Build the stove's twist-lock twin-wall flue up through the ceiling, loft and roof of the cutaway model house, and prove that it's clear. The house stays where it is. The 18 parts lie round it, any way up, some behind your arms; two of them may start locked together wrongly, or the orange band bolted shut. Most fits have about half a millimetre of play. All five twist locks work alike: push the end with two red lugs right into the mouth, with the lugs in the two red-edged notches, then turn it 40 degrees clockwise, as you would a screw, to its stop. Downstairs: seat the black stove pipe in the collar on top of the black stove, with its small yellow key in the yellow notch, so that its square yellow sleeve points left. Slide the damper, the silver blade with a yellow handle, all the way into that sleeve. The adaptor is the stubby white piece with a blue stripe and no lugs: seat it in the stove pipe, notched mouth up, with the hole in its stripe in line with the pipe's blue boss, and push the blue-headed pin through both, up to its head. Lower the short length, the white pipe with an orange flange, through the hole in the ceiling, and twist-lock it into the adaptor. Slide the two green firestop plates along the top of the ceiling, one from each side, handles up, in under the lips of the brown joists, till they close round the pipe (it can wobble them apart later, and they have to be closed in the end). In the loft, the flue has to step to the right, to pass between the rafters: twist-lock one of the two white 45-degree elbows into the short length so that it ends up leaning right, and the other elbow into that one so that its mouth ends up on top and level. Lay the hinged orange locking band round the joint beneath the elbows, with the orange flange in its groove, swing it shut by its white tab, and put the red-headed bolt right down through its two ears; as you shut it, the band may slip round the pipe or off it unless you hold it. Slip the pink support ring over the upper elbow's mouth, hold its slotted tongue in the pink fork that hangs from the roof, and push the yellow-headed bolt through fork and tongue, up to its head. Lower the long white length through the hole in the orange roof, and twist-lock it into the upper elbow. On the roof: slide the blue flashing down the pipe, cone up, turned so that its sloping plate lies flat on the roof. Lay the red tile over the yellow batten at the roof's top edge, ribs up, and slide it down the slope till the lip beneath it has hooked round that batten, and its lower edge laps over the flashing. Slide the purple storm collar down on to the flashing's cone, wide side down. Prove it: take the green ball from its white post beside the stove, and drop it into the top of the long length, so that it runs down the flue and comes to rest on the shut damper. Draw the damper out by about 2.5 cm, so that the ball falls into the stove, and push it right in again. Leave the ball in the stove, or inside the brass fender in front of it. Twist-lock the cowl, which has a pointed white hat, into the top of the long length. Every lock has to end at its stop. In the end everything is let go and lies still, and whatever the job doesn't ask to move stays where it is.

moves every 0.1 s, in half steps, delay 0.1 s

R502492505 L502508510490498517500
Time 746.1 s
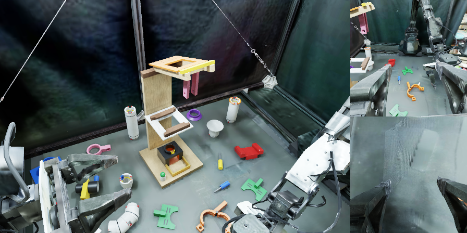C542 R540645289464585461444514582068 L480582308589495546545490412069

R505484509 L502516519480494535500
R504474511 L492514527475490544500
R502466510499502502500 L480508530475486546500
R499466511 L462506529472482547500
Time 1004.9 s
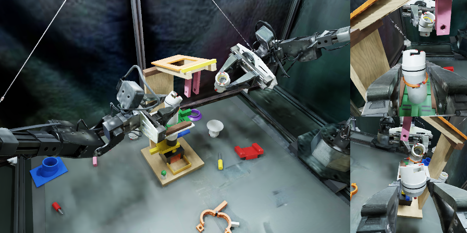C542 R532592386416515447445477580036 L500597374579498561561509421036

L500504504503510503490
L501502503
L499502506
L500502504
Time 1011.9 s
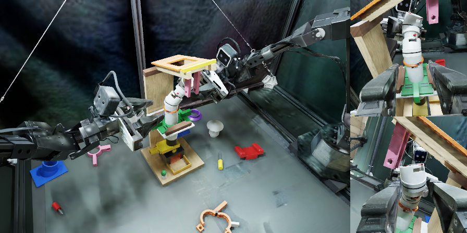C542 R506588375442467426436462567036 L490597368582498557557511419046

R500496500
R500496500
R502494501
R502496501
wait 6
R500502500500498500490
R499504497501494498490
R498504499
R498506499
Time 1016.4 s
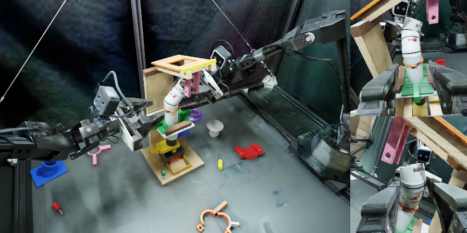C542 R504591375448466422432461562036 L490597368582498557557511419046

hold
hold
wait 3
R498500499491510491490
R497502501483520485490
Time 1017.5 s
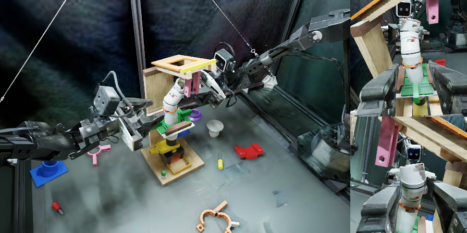C542 R503590375432460438441480578036 L490597368582498557557511419046

R504504500476532485490
R504502500476532485490
R504504500474532484490
R504504500474532484490
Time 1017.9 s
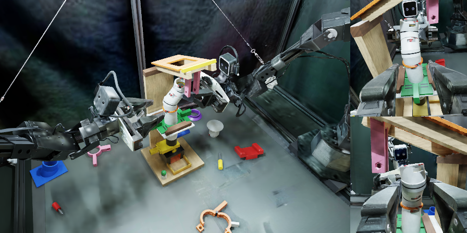C542 R503590375419458458455498589036 L490597368582498557557511419046

R504506500477532483490
R504502502477532483490
R504504500485520489490
R507504499494510495490
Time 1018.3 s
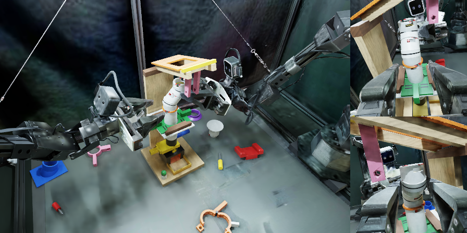C542 R502590375410461478471515594036 L490597368582498557557511419046

R508506502
R507504499
R507506499
R505504498
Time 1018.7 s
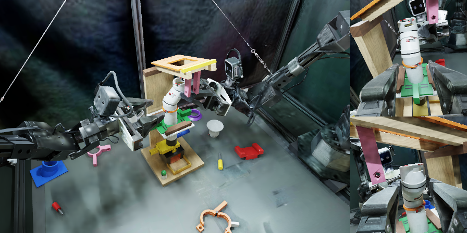C542 R502590375410461480472516595036 L490597368582498557557511419046

R505504498
R503504497
hold
R499504497
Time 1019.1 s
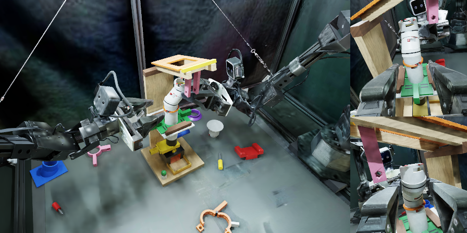C542 R503590375410461480473515595036 L490597368582498557557511419046

hold
hold
R501504498
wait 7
R498500499500500500514
R500500500500500500512
R500502500500500500510
hold
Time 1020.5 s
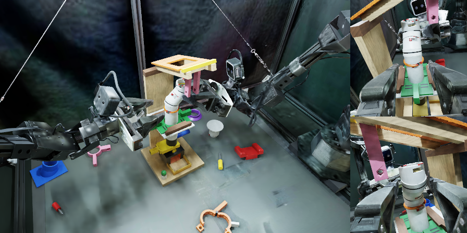C542 R503591375410462480472515595046 L490597368582498557557511419046

R498500504
R500498504
hold
R498498504
hold
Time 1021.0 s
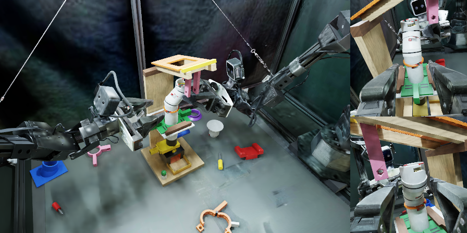C542 R503591375410462480472516595046 L490597368582498557557511419046

hold
R498496504
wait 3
R517506506
R534512511
R559532512501500498500
R573546509503500495500
R570574482509494484500
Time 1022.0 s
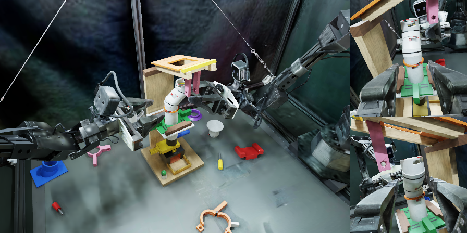C542 R510595376410462479472515595046 L490597368582498557557511419046

R562594456514490475500
R557608434516484470500
R558614426517482468500
R558612417517478468500
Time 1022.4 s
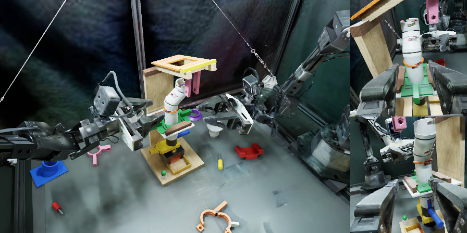C542 R520611368407478470468509594046 L490597368582498557557511419046

R556612411518476466500
R555612409518474466500
R555612409520472467500
R558612412519472469500
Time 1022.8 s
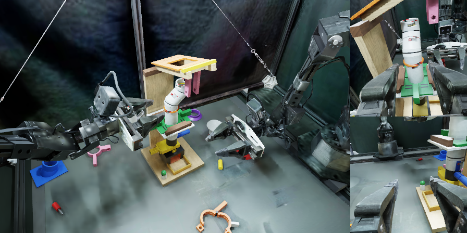C542 R527629353410499456456504590046 L490597368582498557557511419046

R558608417520470470500
R551588431516474474500
R547572445514480480500
R541554459509484484500
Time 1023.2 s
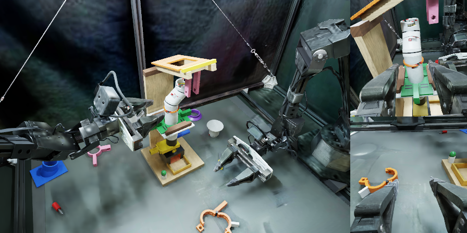C542 R534645342418516445444500583046 L490597368582498557557511419046

R537544467508486486500
R537538473506488487500
R535536472506488487500
R529524480504492491500
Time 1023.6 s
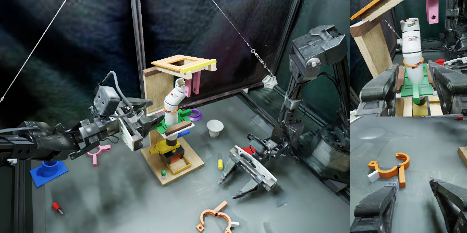C542 R537651337423523441439500579046 L490597368582498557557511419046

R522514486503494495500
R519508493500496496500
R518506495500498496500
R515504496
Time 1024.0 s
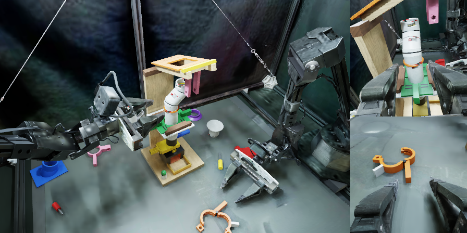C542 R538653336424524440438499578046 L490597368582498557557511419046

R515504496
R513502495
R508502497
R506502496
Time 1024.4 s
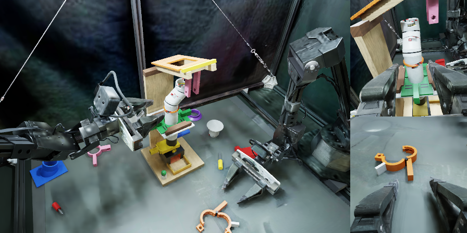C542 R540653336425525439437500578046 L490597368582498557557511419046

hold
hold
hold
hold
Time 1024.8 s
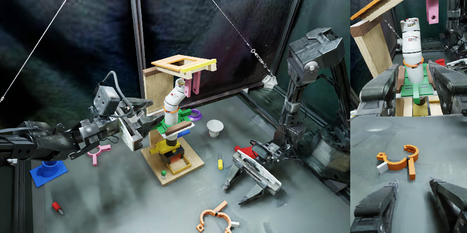C542 R540653336425525439437500578046 L490597368582498557557511419046

R485504489500500500476
R477508478500498500476
R470510475500498500485
R466508478
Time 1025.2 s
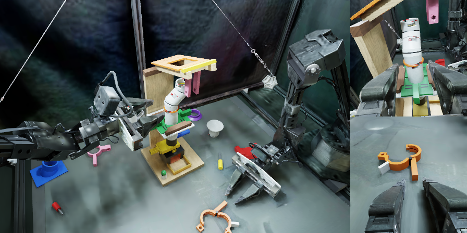C542 R539655333426526438436500577023 L490597368582498557557511419046

R469504486
R472502489
R473502492
R476500491
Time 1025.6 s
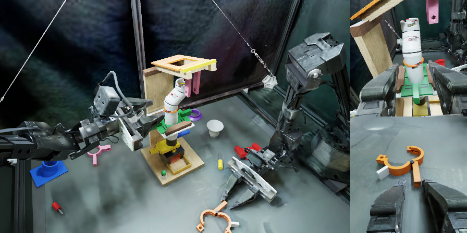C542 R536656330426527438436500577022 L490597368582498557557511419046

R476500489
R476502489
R480502491
R485502495
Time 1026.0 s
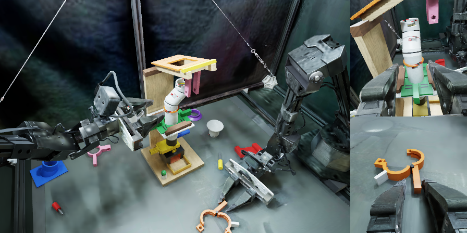C542 R534656329426526438436500577022 L490597368582498557557511419046

R487502499
R488502501
R488502501
R493500501
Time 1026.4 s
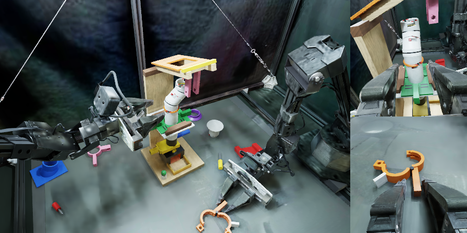C542 R533656328426525438436501577022 L490597368582498557557511419046

R494502499
R496502500
hold
hold
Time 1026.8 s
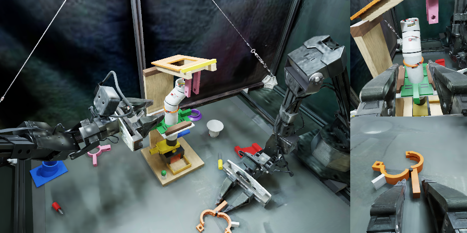C542 R532656328425525438436501577022 L490597368582498557557511419046

hold
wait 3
R500500500502500501478
R499500502502500501478
R499500502502500501490
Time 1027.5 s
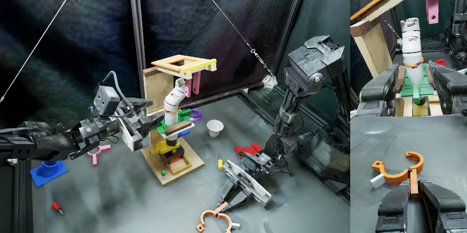C542 R532656328426525438436501577009 L490597368582498557557511419046

R499500502500500500491
R499500502500500500491
R501500503502500501491
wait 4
R499492502
R500482500
R500474500
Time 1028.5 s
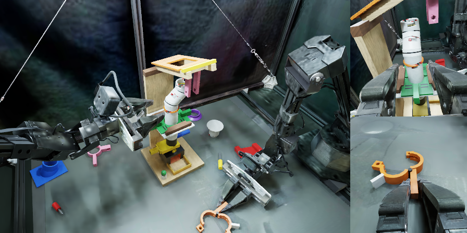C542 R532656328426526438436500577009 L490597368582498557557511419046

R501468498497500501491
R498458504492500503491
R491452509489500504491
R487446518487502505491
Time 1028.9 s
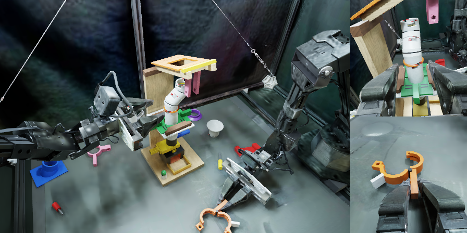C542 R531652328426526438436501576009 L490597368582498557557511419046

R485444524487502505491
R482434529484502506491
R481428536483500508491
R481408551482500510491
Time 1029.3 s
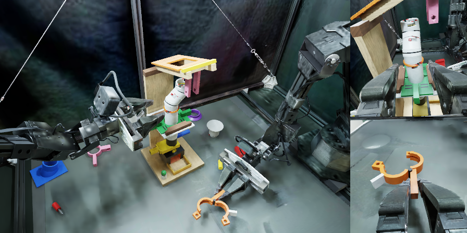C542 R529644333426521437436507577009 L490597368582498557557511419046

R480396563482500511491
R484386578484502510491
R490384588487502509491
R503392594495502506491
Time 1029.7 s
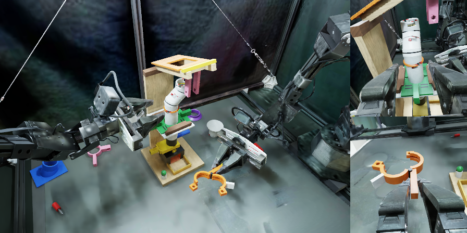C542 R527628346424513436438514577009 L490597368582498557557511419046

R513402596502502505491
R517422583505504503491
R514440570508506502491
R511454553508506502491
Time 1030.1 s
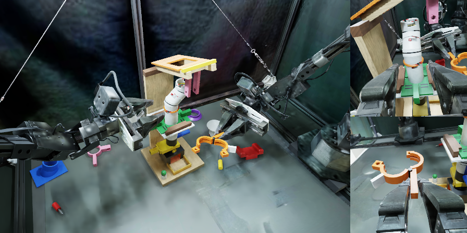C542 R530616361422515439441514579009 L490597368582498557557511419046

R507462547506506501491
R504466544506508501491
R501468545506508501491
R500472539506508501491
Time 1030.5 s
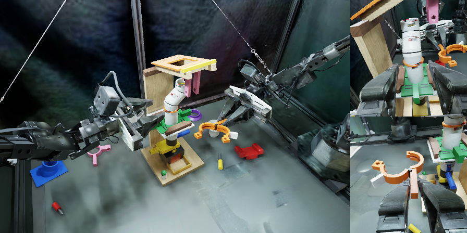C542 R532612369420520443445512582009 L490597368582498557557511419046

R499472537505508503491
R495474531505508503491
R494476528504508502491
R493478525504508502491
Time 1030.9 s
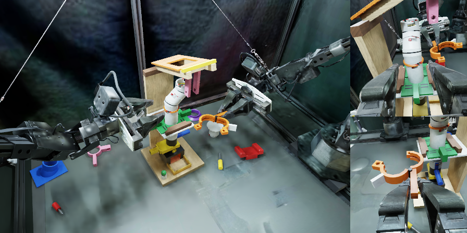C542 R532611374418523448449510585009 L490597368582498557557511419046

R493476525503506503491
R492478523503506503491
R492478523503508503491
R489478524502508505491
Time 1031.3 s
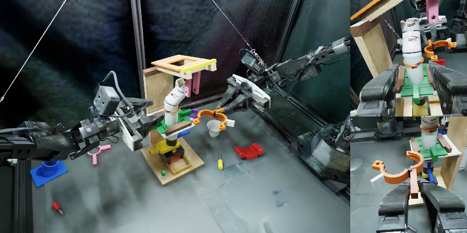C542 R531610377416525452453509588009 L490597368582498557557511419046

R488478525502508505491
R486476525502508505491
R486476526502510505491
R487474529502510505491
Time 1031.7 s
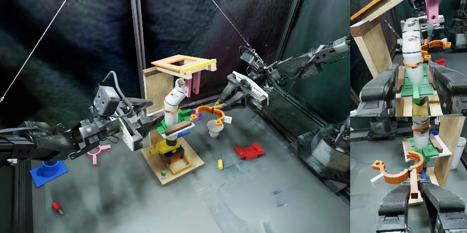C542 R530609381414526456456507590009 L490597368582498557557511419046

R487476529503510503491
R487472529502510505491
R487474527502510505491
R488474525502510505491
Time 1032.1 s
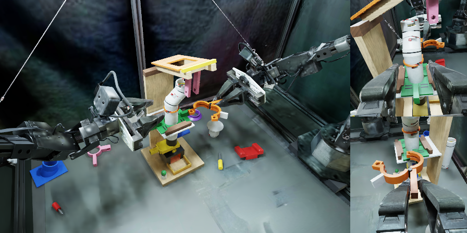C542 R529608385412527461461505592009 L490597368582498557557511419046

R487474527502510505491
R487472527502510505491
R489472528502510505491
R488470530502510505491
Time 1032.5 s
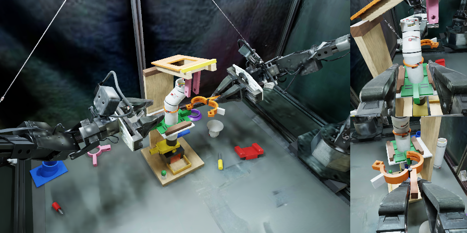C542 R528607388410528467466504594009 L490597368582498557557511419046

R488470530502510505491
R489470528502510505491
R491470529502510505491
R489470528502510505491
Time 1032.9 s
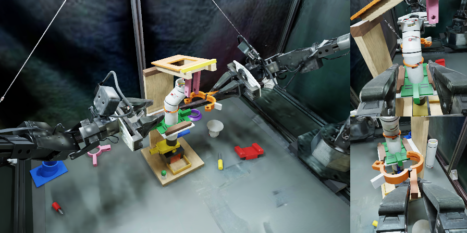C542 R527606392408529472472502596009 L490597368582498557557511419046

R489468528501510507491
R490470522501508507491
R494474513501504507491
R495476506499502506491
